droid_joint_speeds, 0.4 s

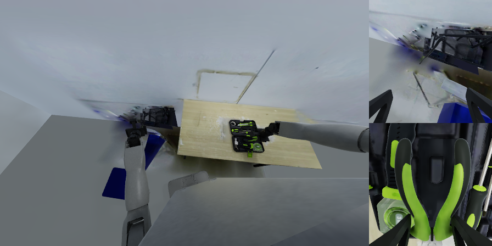R joints -29 -83 84 83 -16 -6 33, 298 -612 83, 1 8 -100, 96 -30 -1, 49. L joints -6 8 1 -97 -1 41 -1, 592 301 187, 77 11 -63, 1 -99 -16, 89. Torso joints -103. Base. Head -15 62. Camera 172 41 911, 45 -12 -88, -26 -97 0

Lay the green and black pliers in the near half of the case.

[0.01, 0.08, 0.01, -0.08, 0.00, 0.04, -0.02, 0.91, 0.00, 0.00, 0.00, 0.00, 0.00, 0.00, 0.00, 0.01, 0.000, 0.000, 0.000, 0.000, 0.00, 0.00]
